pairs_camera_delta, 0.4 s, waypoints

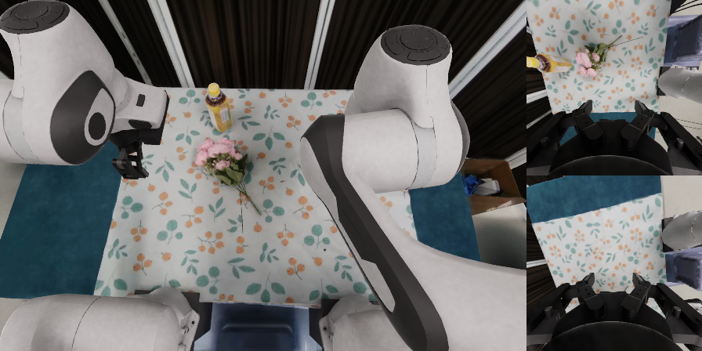R 178 -27 613, 6 34 94, -22 92 -33, 77. L -242 -45 610, 0 38 92, -6 92 -38, 85. Camera 860, 0 -36 -93

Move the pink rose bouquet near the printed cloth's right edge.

R: position x=-125 y=+26 z=+75 rotation rx=-2.9 ry=+10.0 rz=+18.2 grip=-13
